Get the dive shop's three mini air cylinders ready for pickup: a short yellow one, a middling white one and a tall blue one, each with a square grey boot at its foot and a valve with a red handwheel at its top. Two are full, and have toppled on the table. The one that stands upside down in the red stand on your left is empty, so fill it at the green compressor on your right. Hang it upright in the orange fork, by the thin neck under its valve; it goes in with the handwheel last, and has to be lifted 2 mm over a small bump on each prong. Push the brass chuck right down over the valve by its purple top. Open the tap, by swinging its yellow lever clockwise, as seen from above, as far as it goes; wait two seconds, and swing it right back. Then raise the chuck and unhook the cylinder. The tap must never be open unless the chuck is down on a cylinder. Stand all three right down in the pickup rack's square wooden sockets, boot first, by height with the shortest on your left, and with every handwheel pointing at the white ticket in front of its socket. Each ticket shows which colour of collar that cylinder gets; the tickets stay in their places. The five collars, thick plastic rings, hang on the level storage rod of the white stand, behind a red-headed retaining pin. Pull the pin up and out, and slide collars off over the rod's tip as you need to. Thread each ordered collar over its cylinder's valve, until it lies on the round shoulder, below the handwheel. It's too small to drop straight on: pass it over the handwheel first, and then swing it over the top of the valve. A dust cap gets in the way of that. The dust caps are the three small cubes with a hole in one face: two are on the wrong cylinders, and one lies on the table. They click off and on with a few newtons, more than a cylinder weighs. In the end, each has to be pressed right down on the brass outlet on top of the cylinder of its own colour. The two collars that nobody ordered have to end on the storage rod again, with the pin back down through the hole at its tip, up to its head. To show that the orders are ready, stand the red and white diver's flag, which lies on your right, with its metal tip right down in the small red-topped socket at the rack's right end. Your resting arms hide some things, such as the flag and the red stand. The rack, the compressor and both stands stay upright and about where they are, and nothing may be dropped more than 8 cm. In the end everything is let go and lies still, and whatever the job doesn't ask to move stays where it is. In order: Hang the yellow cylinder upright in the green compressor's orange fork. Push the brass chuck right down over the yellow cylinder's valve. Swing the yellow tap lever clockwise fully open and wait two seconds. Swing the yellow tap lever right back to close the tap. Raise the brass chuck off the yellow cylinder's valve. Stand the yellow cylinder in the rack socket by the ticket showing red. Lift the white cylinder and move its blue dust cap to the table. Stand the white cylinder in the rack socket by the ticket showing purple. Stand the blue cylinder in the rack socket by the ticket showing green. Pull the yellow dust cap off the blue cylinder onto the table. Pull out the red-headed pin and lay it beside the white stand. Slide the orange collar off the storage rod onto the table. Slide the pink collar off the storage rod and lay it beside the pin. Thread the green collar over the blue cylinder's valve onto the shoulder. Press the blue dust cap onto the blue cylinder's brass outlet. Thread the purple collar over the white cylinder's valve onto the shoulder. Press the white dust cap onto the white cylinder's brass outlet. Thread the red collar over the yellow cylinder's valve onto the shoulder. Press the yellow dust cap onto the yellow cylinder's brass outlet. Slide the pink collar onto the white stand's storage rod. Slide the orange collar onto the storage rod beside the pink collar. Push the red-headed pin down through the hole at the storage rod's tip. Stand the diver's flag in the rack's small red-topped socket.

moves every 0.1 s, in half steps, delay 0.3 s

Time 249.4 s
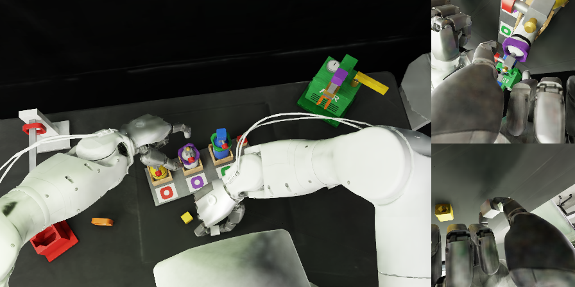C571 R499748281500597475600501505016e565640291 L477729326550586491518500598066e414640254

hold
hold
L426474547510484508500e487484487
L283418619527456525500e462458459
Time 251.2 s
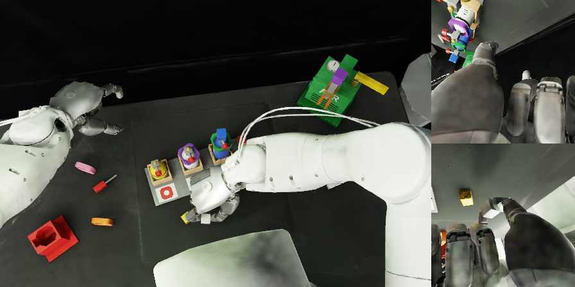C571 R489736294486596478596508474016e572637290 L440714344537592517492485599067e408633247

R498466534499520504490e520496494
R501494506
hold
hold
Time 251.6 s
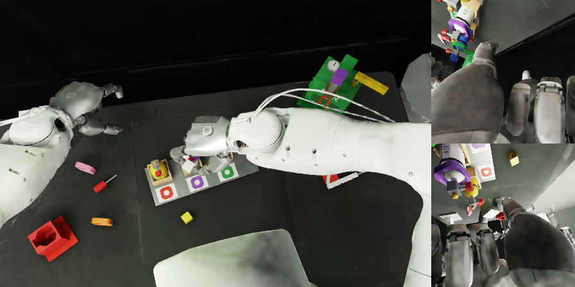C571 R485717313469594485578516439016e582634288 L440714344537592517492485599067e408633247

hold
R496500518497512497490e494502501
R488502553486542489490e483504504
R489506569479560483490e474504506
R495506548485546486490e478502505
R500502518493518494490e491502502
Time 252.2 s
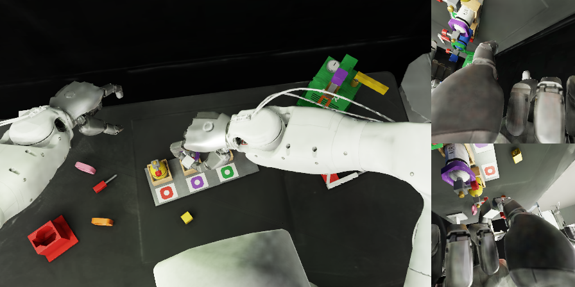C571 R484718319470594485568510428016e581634288 L440714344537592517492485599067e408633247

hold
hold
hold
hold
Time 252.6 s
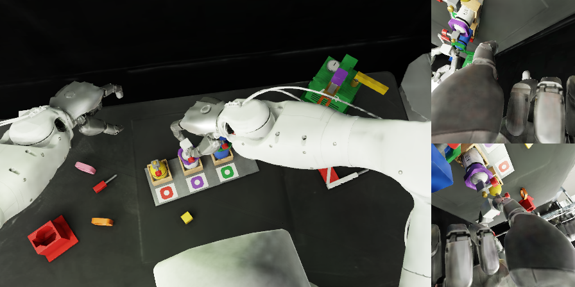C571 R483718325473595484553501415016e578634289 L440714344537592517492485599067e408633247

R500506500
R500510500
R500510500500500498490
R502508500
R502508500
R502508500
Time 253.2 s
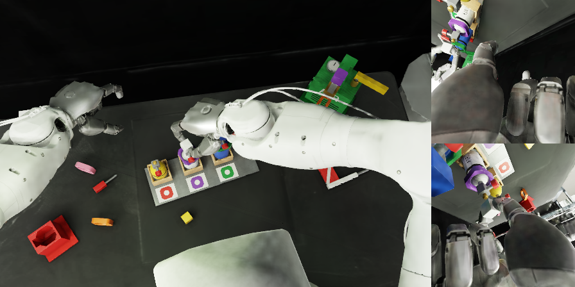C571 R483720325473595483553500415016e578635289 L440714344537592517492485599067e408633247

R500508500
R500506500
R500506500
R500508500
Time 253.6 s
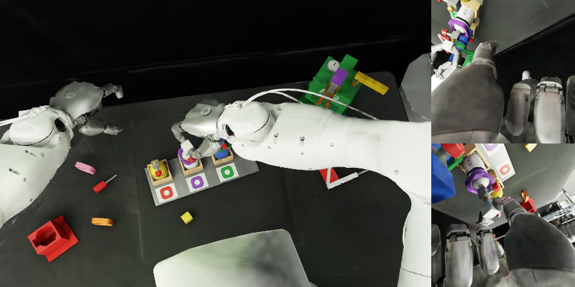C571 R483721325474595483553500415016e578636289 L440714344537592517492485599067e408633247

R500506500
R502506500
R502510500
R502512498
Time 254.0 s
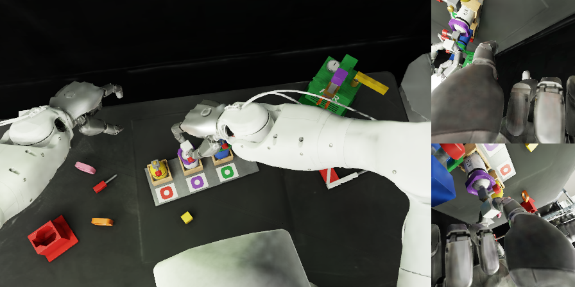C571 R483722325473595484553501415016e577636290 L440714344537592517492485599067e408633247

R505514497
R505516497
R507516497
R507516497
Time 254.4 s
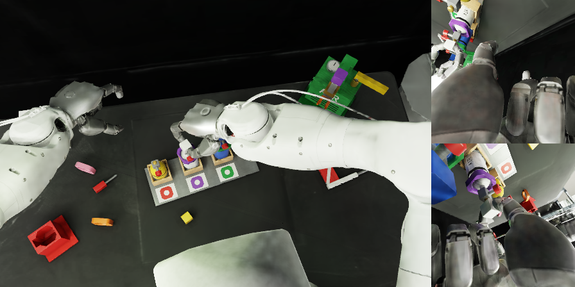C571 R482722325472595484553502415016e577637290 L440714344537592517492485599067e408633247

R507516497
R507516497
R507516497
R507516497
R507516495
R507516495
R507516497
R507516497
R507516495
R507516495
R507516497
R507504497
R507492495
R505490497
R500482502
R498478502
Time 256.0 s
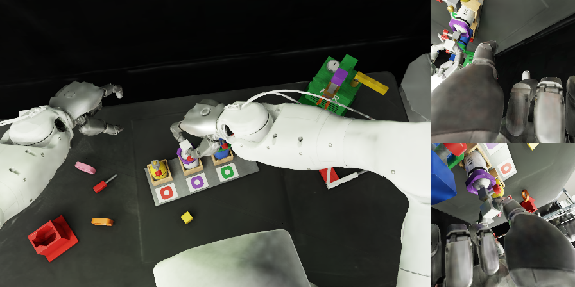C571 R483722325474595483553500415016e577636290 L440714344537592517492485599067e408633247

R500486502
hold
hold
hold
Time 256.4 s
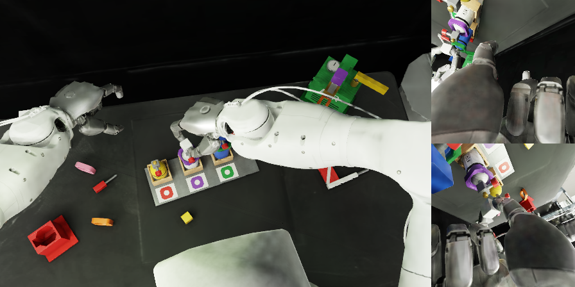C571 R483718325473595484553500415016e578634289 L440714344537592517492485599067e408633247

R500506498
R502510498
R502510498498500500490
R500508500
R500508498
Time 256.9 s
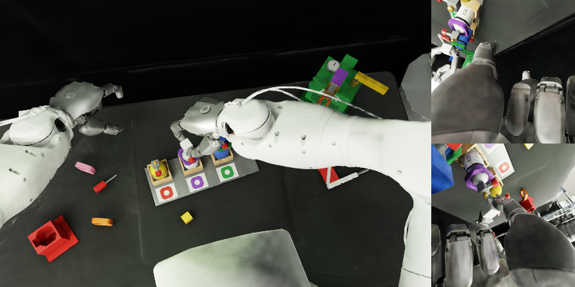C571 R483719325474595483553500415016e578635289 L440714344537592517492485599067e408633247

R500508498
R500506500500502500490
R500506500
R500506500
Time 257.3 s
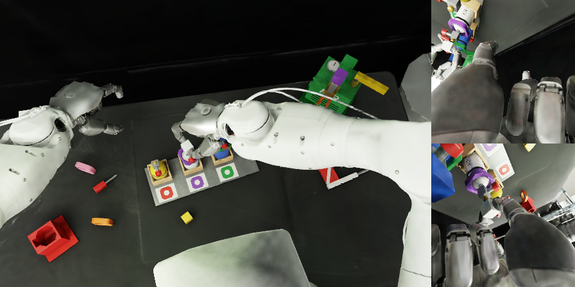C571 R484721324474595483553499415016e578636289 L440714344537592517492485599067e408633247

R500508500
R500504500
R500506498
R502510498
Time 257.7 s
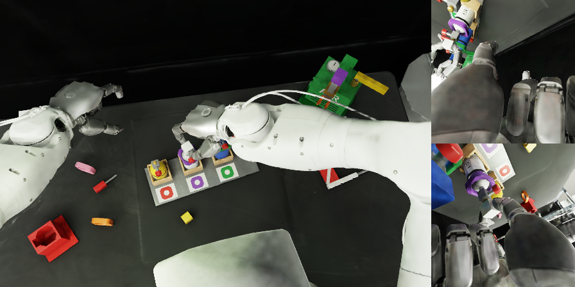C571 R483722325473595483552499415016e578636290 L440714344537592517492485599067e408633247

R502512498
R503514497
R505516497
R507516495
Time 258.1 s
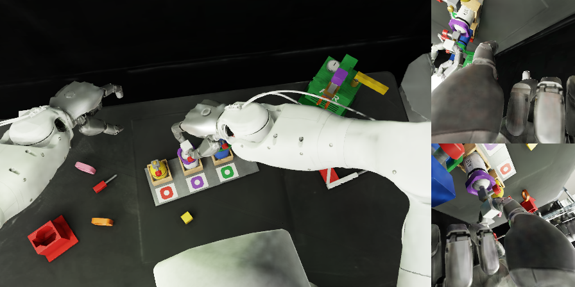C571 R483722325472595484552501415016e577636290 L440714344537592517492485599067e408633247

R507516495
R507516495
R507516495
R505516495
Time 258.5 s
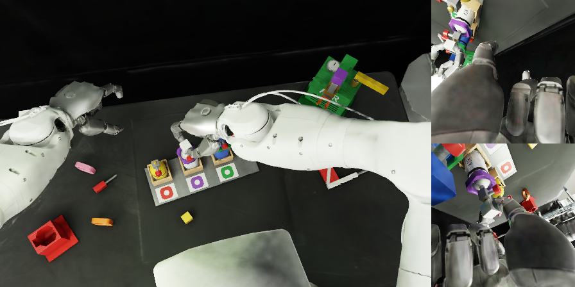C571 R482722325472594484552501415016e577636290 L440714344537592517492485599067e408633247

R505516495
R507516495
R507516495
R507516495
R507516495
R507516495
R507516495
R507516495
R507504495
R507492495
R505488497
R498482502502498500490
R497480503
R498486502
R498496500
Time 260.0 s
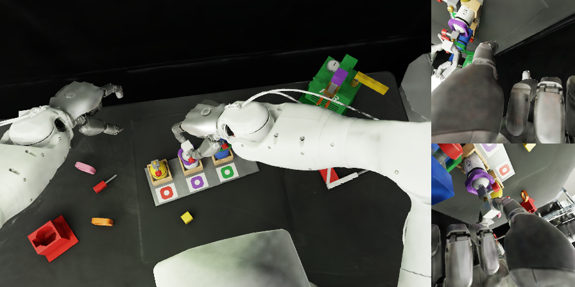C571 R483720325474595483553499415016e578635289 L440714344537592517492485599067e408633247

hold
hold
hold
R500504500
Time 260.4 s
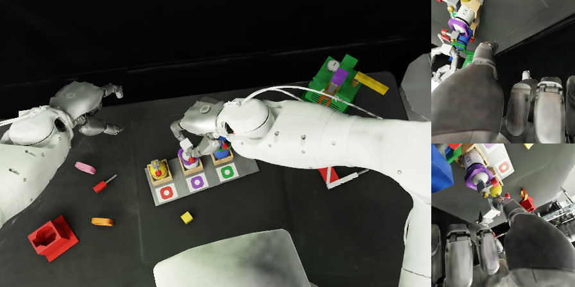C571 R483719325474595483553500415016e578634289 L440714344537592517492485599067e408633247

R502508498
R502510498
R500510498498500500490
R500508500
R500506500
R500506500
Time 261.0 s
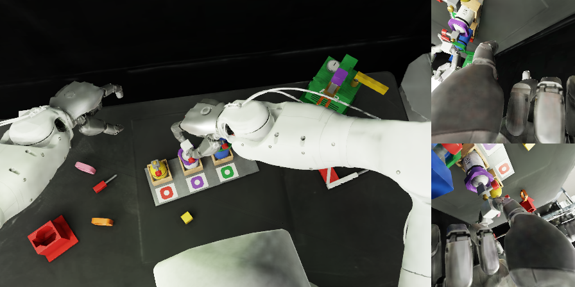C571 R483720325474595483553499415016e578635289 L440714344537592517492485599067e408633247

R500506500
R500508500
R500508500
R500504500498502500490
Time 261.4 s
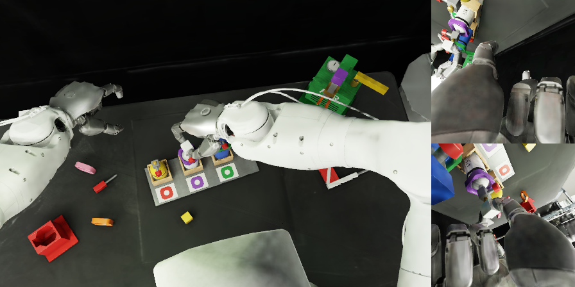C571 R483722325474595482553499415016e577636289 L440714344537592517492485599067e408633247

R502506498
R502510498
R502512498
R505514497
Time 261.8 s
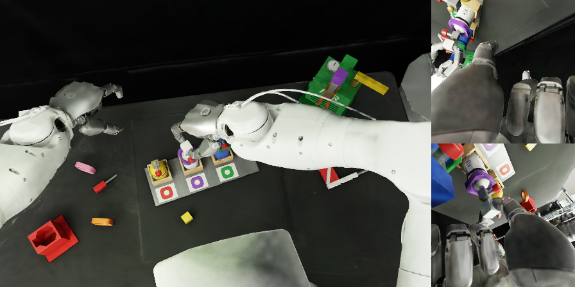C571 R483722325473595482552499415016e577637290 L440714344537592517492485599067e408633247

R505516495
R505516495
R507516495
R507516495
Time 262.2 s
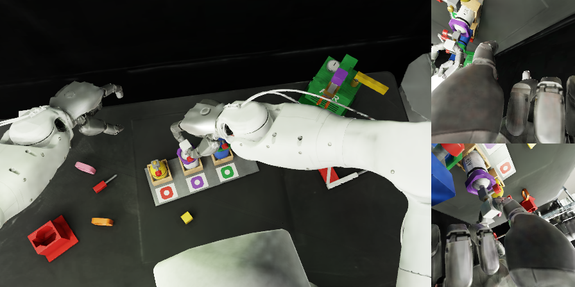C571 R482722325472594483552500415016e577637290 L440714344537592517492485599067e408633247

R507516495
R507516495
R507516495
R507516495
R507516495
R507516495
R507516495
R507516495
R507516495
R508516494
R508516494
R507504495
R507492497
R505488497500498498490
R500482502
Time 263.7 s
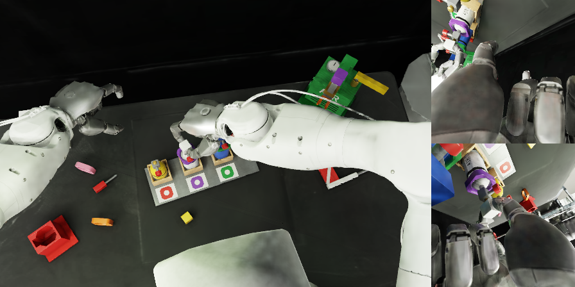C571 R483722325472594482552499415016e577636290 L440714344537592517492485599067e408633247

R498478502504498501490
R498486502
R500496502
hold
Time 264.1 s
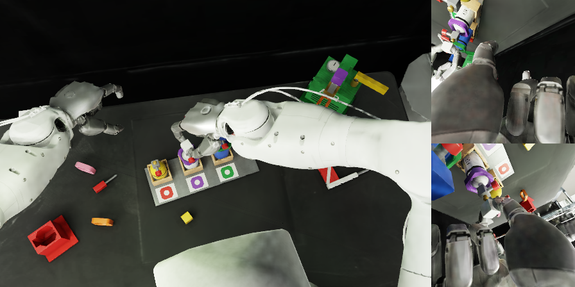C571 R483719325474595483553500415016e578635289 L440714344537592517492485599067e408633247

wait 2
R495498497497502503490e504506501
R481492485489508514490e510516502
R463484473478516526490e516530502
R452472469469526536490e524546501
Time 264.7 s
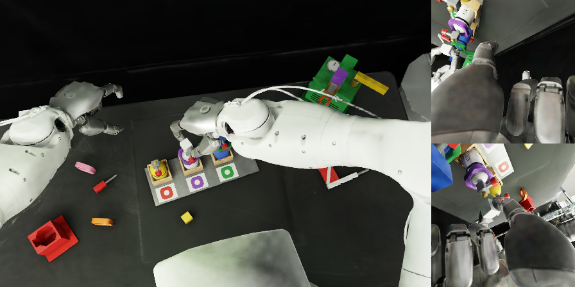C571 R483718325472595483553500415016e579636289 L440714344537592517492485599067e408633247

R451460473459534544490e533558499
R459450483450540548490e538566494
R474442498444546549490e542570487
R493442515438552546490e548572480
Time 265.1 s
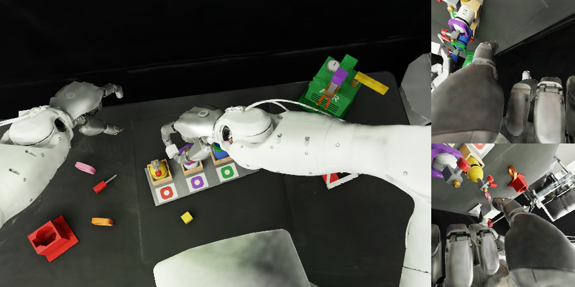C571 R473712318445578470537491408016e584644289 L440714344537592517492485599067e408633247

R514448530435554543490e549572472
R535458543434554540490e551568466
R555470547432554536490e552562460
R568484546433550532490e551554456
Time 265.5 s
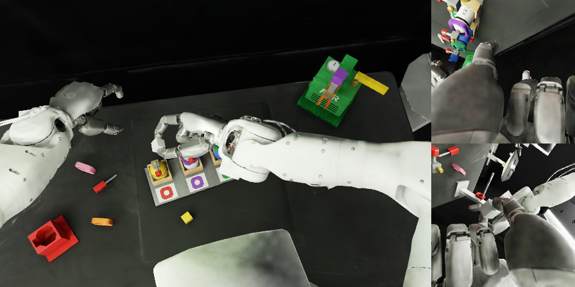C571 R470699320412538471511457410016e593659285 L440714344537592517492485599067e408633247

R575496539439544527490e547546455
R575504531444538522490e543536456
R568508524451530518490e535526461
R556508515462524514490e530518468
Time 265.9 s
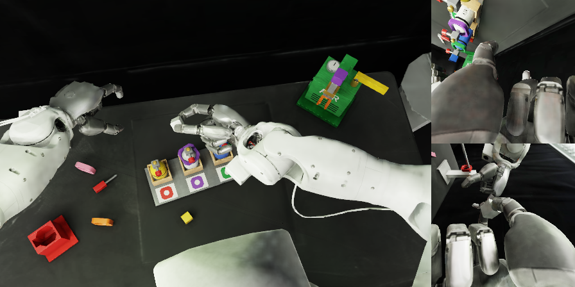C571 R483694330400505497497419441016e603671277 L440714344537592517492485599067e408633247

R541506509474516508490e522512476
R524504503485508505490e511508486
R510502500493504503490e505502495
hold
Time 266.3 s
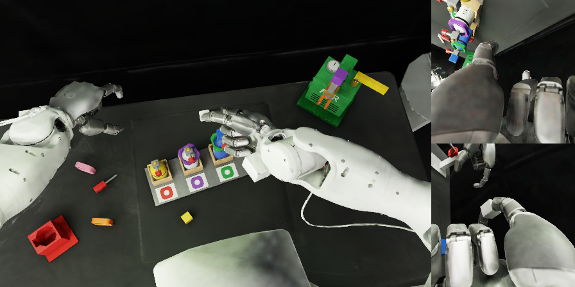C571 R495696334401496515498405468016e610675270 L440714344537592517492485599067e408633247

hold
hold
hold
L515496497503500497500e498500498
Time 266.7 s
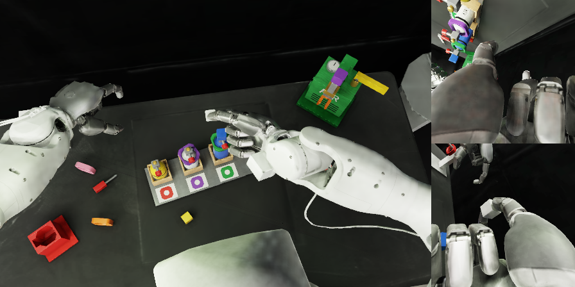C571 R496696334402496517499404471016e611676269 L440714344537592517492485599067e408633247

L551486493508502490500e495500495
L591470486515504481500e492500492
L622452476521506472500e490498488
L635434465524506466500e489498487
L631422456522504464500e487498485
L613420452518502467500e489498485
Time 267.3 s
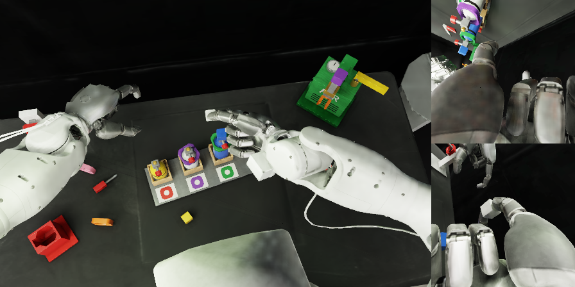C571 R497696334402496517499404471016e611676269 L458708341549583525493476597067e407633246

L583430457514500472500e490498488
L549454472508500483500e494500492
L517484489503500495500e497500497
hold
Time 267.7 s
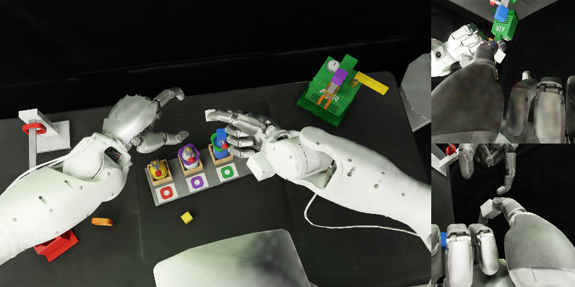C571 R497696334402496517499404471016e611676269 L483692331568565534487465593067e405633243

hold
hold
hold
L510500502498500500486
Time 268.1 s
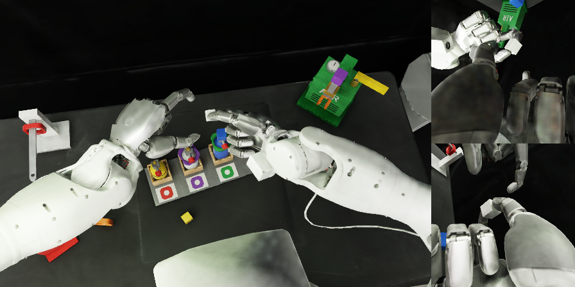C571 R497696334402496517499404471016e611676269 L485690330570563535486464592067e405633243

L520500504496500501486
L523502505496500501486
L520502504496500501493
L514504503
L511506505
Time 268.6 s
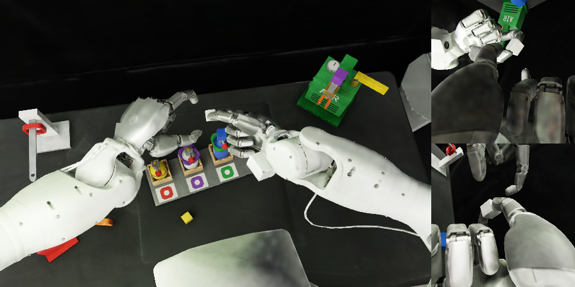C571 R497696334402496517499404471016e611676269 L488690331569564534487465593050e406632244

L511508505
L511508505
L507506504
L505506503
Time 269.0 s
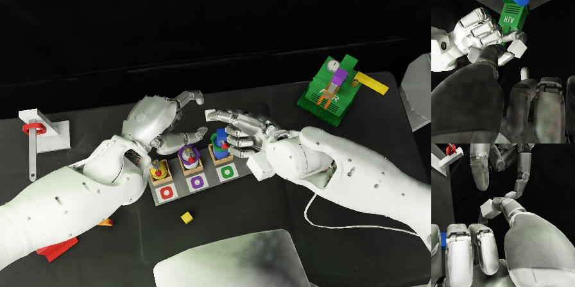C571 R497696334402496517499404471016e611676269 L490691332569564533487467593046e408632247

L507506504
L507506504
L507506504
L505504503
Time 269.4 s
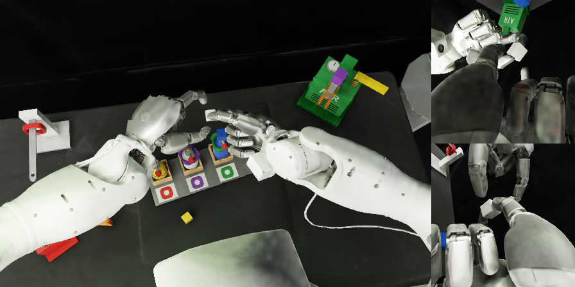C571 R497696334402496517499404471016e611676269 L492692332569564533487467593046e409633248

L505504503
L505504503
L505504503e498512502
L503504503e498512502
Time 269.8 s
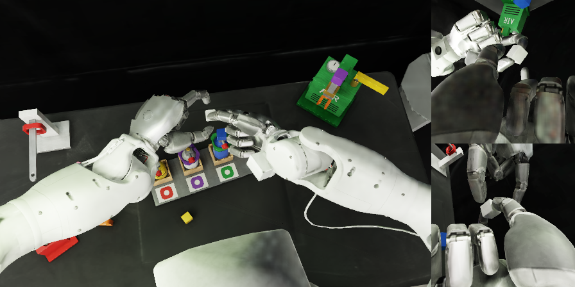C571 R497696334402496517499404471016e611676269 L493693333569564533487467593046e410634249

L502506502
L503504503
L506504501
L504502501
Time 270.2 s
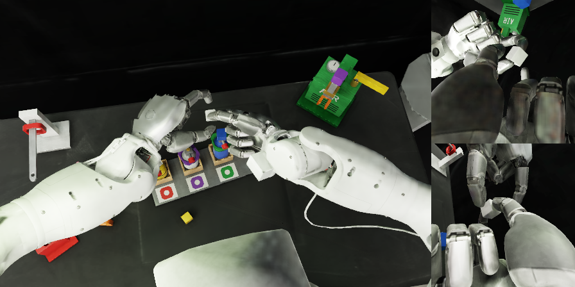C571 R497696334402496517499404471016e611676269 L494694334569564533487467593046e410635250

L503504503
L503504503
L506504501
L505504503
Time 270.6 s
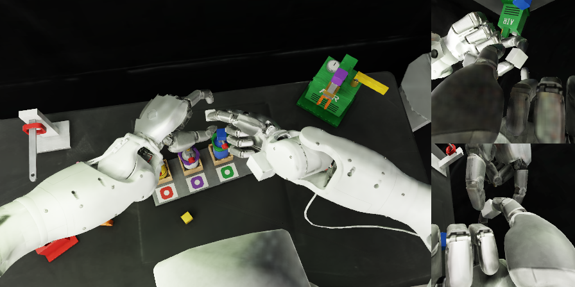C571 R497696334402496517499404471016e611676269 L495695334569564533487467593046e411636251

L502502502500500500460
L500500500500500500460
L500500500500498500483
L500500500500498500483
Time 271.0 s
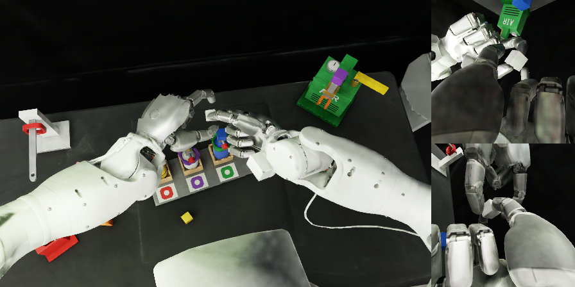C571 R496696334402496517499404470016e611676269 L496695334569564533487467593020e412636252

L500500500500500500483e495508497
Le495508497
hold
hold
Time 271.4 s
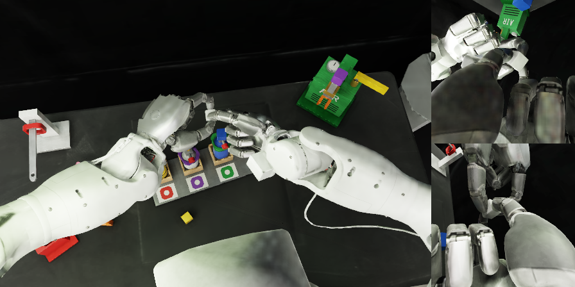C571 R497696334402496517499404470016e611676269 L496695335569565533487467593020e412636252

hold
hold
R500500500500500500527
R500500500500500500527
R500500500500500500520
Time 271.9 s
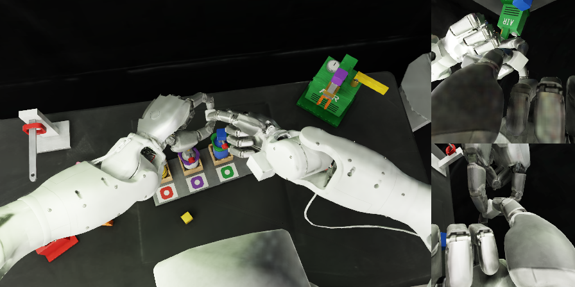C571 R496696334402496517499404470016e611676269 L496695334569564533487467593020e411637251

hold
hold
hold
hold
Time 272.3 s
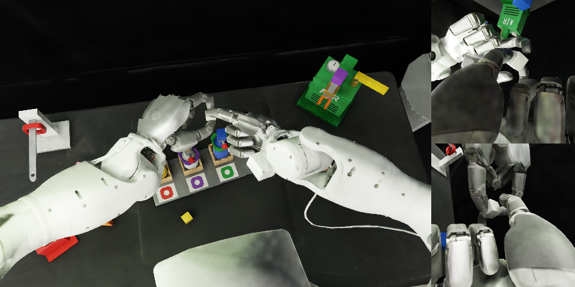C571 R497696334402496517499404470037e611676268 L496695334569564533487467593020e411637251

R511500498
R521502497
R525502497
R523500497
R515500497
R513500499e511480498
